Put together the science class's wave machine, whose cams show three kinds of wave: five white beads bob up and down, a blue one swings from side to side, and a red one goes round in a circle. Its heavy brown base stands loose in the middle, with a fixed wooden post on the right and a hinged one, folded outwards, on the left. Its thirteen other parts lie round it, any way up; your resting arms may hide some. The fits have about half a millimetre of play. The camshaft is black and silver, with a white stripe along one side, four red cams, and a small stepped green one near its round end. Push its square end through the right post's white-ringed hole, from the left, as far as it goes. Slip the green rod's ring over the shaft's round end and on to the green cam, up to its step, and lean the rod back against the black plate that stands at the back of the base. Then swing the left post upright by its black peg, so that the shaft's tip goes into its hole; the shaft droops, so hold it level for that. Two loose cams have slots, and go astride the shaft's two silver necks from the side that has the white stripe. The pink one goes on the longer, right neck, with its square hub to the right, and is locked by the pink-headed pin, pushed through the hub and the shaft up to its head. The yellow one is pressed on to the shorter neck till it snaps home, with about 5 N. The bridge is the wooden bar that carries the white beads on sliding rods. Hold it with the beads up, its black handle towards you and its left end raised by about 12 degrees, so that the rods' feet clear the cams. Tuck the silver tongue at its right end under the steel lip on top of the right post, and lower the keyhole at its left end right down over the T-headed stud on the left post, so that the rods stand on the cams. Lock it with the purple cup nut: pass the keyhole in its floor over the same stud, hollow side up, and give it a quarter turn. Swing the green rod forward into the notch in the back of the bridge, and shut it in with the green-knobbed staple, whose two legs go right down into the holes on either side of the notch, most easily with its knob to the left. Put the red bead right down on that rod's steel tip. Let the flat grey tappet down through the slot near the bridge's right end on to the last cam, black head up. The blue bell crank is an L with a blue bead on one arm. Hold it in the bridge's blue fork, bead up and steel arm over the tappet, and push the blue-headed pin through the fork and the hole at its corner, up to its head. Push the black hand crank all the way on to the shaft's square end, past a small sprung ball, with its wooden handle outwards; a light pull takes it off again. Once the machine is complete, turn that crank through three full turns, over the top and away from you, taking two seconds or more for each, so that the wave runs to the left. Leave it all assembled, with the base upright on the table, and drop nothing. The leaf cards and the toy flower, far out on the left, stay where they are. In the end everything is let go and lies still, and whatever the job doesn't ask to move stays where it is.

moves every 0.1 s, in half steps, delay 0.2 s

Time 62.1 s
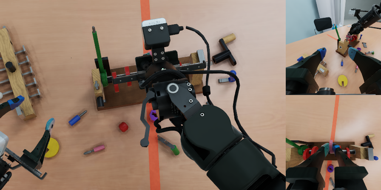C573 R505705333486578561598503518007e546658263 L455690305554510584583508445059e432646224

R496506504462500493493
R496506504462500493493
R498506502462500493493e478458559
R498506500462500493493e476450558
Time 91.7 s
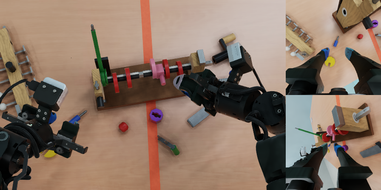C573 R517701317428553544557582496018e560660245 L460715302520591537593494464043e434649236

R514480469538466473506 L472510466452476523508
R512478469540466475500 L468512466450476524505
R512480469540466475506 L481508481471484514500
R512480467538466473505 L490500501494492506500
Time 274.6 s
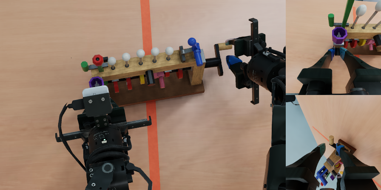C573 R542707340462568563511570430027e553660257 L479706314482556580598502521011e466661225

hold
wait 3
R497508508
R495514514
R495516516
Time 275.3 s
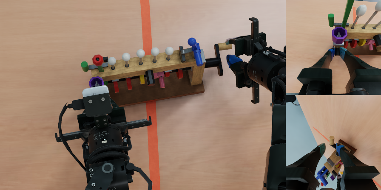C573 R542707340462568563511571430027e553659258 L479706314482556580598502521011e466661225

R495512512502500500500
R495512510e483496517
R493514508e483496517
R489510509
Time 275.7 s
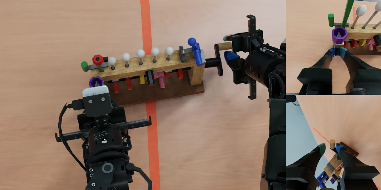C573 R541710343463568563512571431027e552658261 L479706314482556580598502521011e466661225

R493510510
R498506506
hold
hold
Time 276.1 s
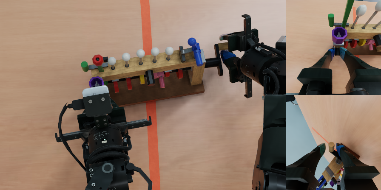C573 R540712344462567563511571431027e550658264 L479706314482556580598502521011e466661225

hold
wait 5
R500500500498500498472
R500500500498500498472
R498500500500500500486
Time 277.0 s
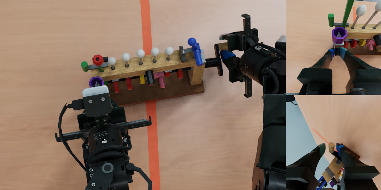C573 R540712345462567564511571431014e550658264 L479706314482556580598502521011e466661225

R500500500500500500487
R498500498500498500487
R498500500500498500487
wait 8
R502512498
R504526498498500498490
R505536486
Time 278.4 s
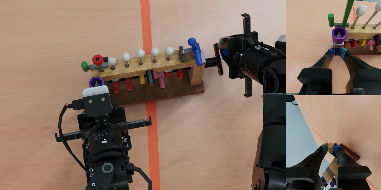C573 R540712345462567564512572431013e550657265 L479706314482556580598502521011e466661225

R506540476496502500490
R506534466
R503528458
R504522450
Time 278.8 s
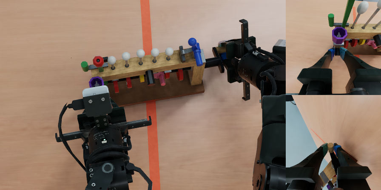C573 R540717344463567565512572432013e551657264 L479706314482556580598502521011e466661225

R506518444494498504490
R500504446496498504490
R501488458
R500474472
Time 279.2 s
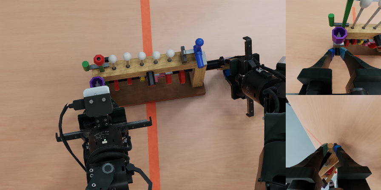C573 R542720334463569562512570430013e551660258 L479706314482556581598503520012e466661225

R498468476
R495464486500498502490
R493462491
R494458506
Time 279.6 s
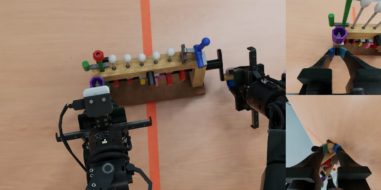C573 R543715329463570561512569429013e550661250 L479706314482556581598503520012e466661225

R497456518504500500490
R494460528
R493464538
R491470547506500500490
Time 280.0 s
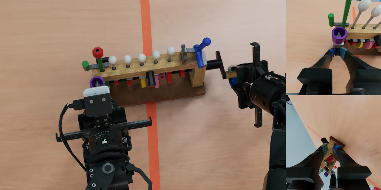C573 R543709329463571560512568427013e550661250 L479706314482556581598503520012e466661225

R490476551
R491496541
R491506535502500500490
R494514534
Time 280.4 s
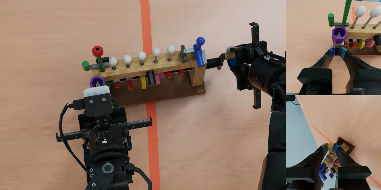C573 R541705338463569562512570429013e550660256 L479706314482556581598502520012e466661225

R496522530500502502490
R496528522
R497532516
R498534506
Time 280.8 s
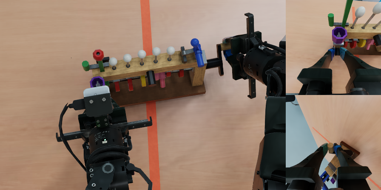C573 R540710344463569562512570430013e550658262 L479706314482556581598502520012e466661225

R500536498
R503534484
R504534474
R502528466
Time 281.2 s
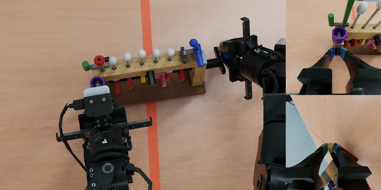C573 R540716344463568563512571430013e551657265 L479706314482556581598502520012e466661225

R503526456
R502516450
R501504452
R499490462
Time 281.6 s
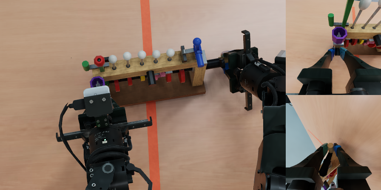C573 R542720337464569563512570430013e551659261 L479706314482556581598502520012e466661225

R498480466
R498472472
R498466478
R495462490500498502490
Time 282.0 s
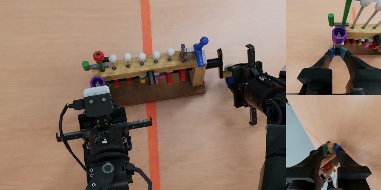C573 R543717331464569562512570430013e550661253 L479706314482556581598502520012e466661225

R492460495
R495460510
R497462520502498498490
R494470526
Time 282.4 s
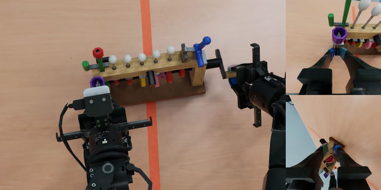C573 R543710330463569562512570429013e550661249 L479706314482556581598502520012e466661225

R492472533
R491480541
R491490541
R493504538
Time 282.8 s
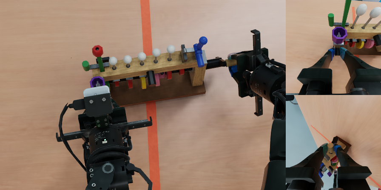C573 R542705336463569562513570430013e550661253 L479706314482556581598502520012e466661225

R493512538
R494520532502502502490
R496524526
R497530518
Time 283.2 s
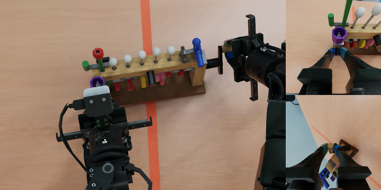C573 R541707342463569562513570430013e550659260 L479706314482556581598502520012e466661225

R497534512
R500534500
R501534492
R501532480
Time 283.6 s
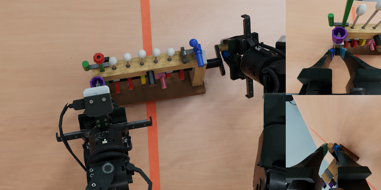C573 R540714344463569562513570430013e551657265 L479706314482556581598502520012e466661225

R504534470
R503524462
R503524452494502502490
R502510450494500504490
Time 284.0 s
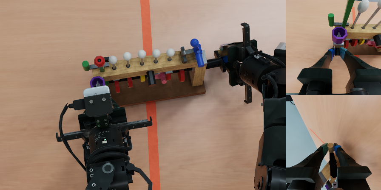C573 R541718341463567564512572432013e551658263 L479706314482556581598502520012e466661225

R499496458
R501484464
R498476468
R496468476
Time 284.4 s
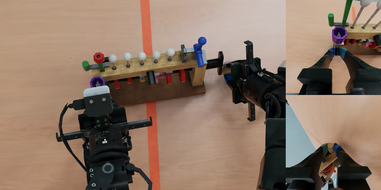C573 R543719333463569562512570429013e551660255 L479706314482556581598502520011e466661225

R495466484502498500490
R494462494
R494460502
R495460514
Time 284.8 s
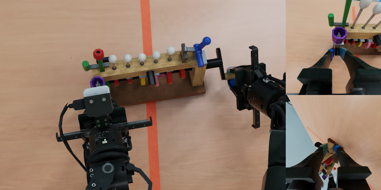C573 R543713329463569562512570429013e550661250 L479706314482556581598502520011e466661225

R494462524
R494472532
R493476538
R491488539
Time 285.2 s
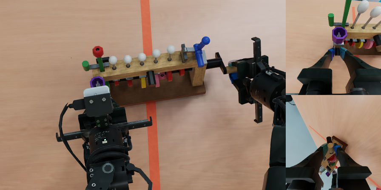C573 R542706333463569562512570429013e550661251 L479706314482556581598502520011e466661225

R491498537
R491508537
R491516535
R494522528
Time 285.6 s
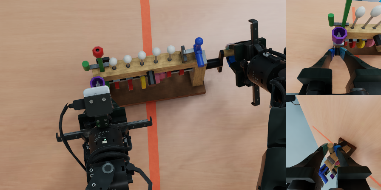C573 R541706340463569562512570430013e550660257 L479706314482556581598502520011e466661225

R496526524502502500490
R499530514
R499528508
R498520504
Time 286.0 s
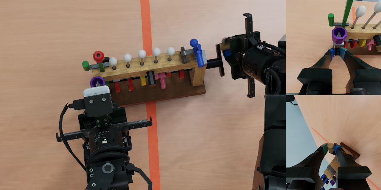C573 R540711344463569563513570430013e550658263 L479706314482556581598502520011e466661225

R498516500
R498512496
R500510494
R501512492
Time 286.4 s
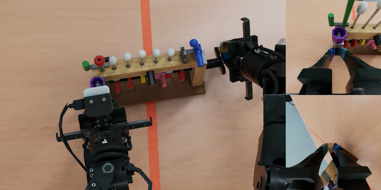C573 R540715344463569563512571430013e551657265 L479706314482556581598502520011e466661225

R501516490
R501516490
R501512492
R500508494
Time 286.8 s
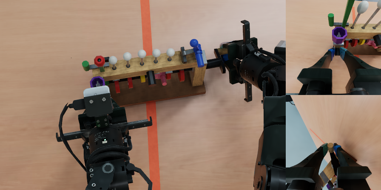C573 R541716343463568564512571431013e551657265 L479706314482556581598502520011e466661225

R500508494
R500508494
R500506494
R502506496
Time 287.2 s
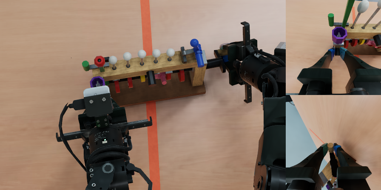C573 R541717343463568564512571431013e551657265 L479706314482556581598502520011e466661225

R500504498
hold
hold
hold
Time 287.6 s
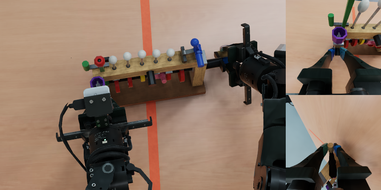C573 R541717343463568563511571431013e551657265 L479706314482556581598502520011e466661225

R500500500498500500522 L500500500500498498522
R500498500498500500522 L500500500500498498522
R500498500500500502517 L498500500500498500516
L484500501500496504500
L484500501
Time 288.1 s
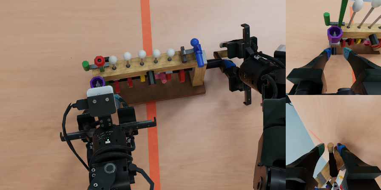C573 R541718342463568563511570430034e551657265 L482706314485557581598500518032e466661225

L488498501
L492498501
L494498502
L494500502
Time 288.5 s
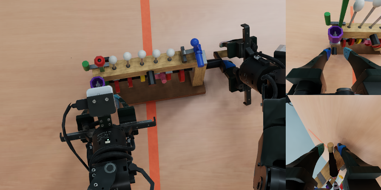C573 R541718342463568563511570430034e551657265 L481706313484557580598500519032e466661225

R505488490 L499490486
R510476479 L502480472
R520466471500500498507 L507478462498506502506
R522462470500500500507 L511478463496512502506e499486460
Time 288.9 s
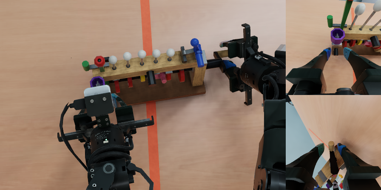C573 R541715341463568563512571430034e551658262 L480703312483556581598501521032e465660223

R540436469500500500522 L501464464492522505517e479482458
R555414464500500498519 L491452461487530507515
R543440481504502496510 L484444469502502502516
R516478495e492502493 L488450473515468491509
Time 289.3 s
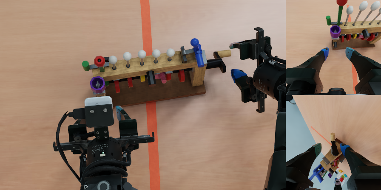C573 R547704334461569561512569429058e552660254 L480697305492561579600505506050e464658216

R498502496e484502501 L504480478507474488505e555488464
R496500500 L507498488500492494500e534492480
L500502496
hold
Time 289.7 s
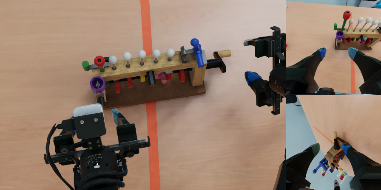C573 R549701333462568562511570430059e553661251 L478690302483557581598501520059e465655211

L502502496
L502502496
hold
hold
